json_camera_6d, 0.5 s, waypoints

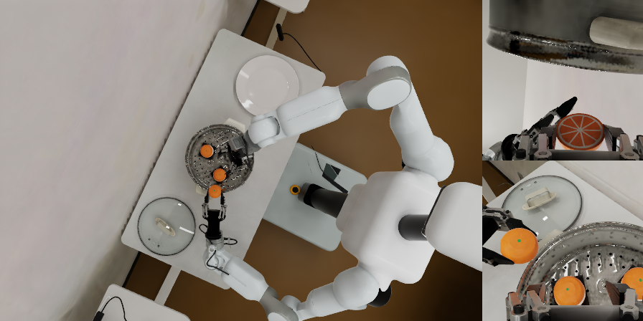R -73 20 1142, -47 39 79, -43 -89 18, 70. L -104 124 1164, 5 -99 -16, -99 -7 14, 53. Camera 1466, 1 -4 -100
{"right": {"position": [-0.073, 0.020, 1.142], "rotation": [-0.772, 0.259, -0.581, -0.430, -0.885, 0.177], "gripper": 0.070}, "left": {"position": [-0.104, 0.124, 1.164], "rotation": [0.147, -0.150, 0.978, -0.988, -0.073, 0.137], "gripper": 0.053}}

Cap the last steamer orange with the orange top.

{"right": {"position": [-0.100, 0.071, 1.126], "rotation": [-0.802, -0.014, -0.597, -0.179, -0.948, 0.263], "gripper": 0.070}, "left": {"position": [-0.125, 0.093, 1.159], "rotation": [-0.138, -0.190, 0.972, -0.983, -0.093, -0.158], "gripper": 0.043}}
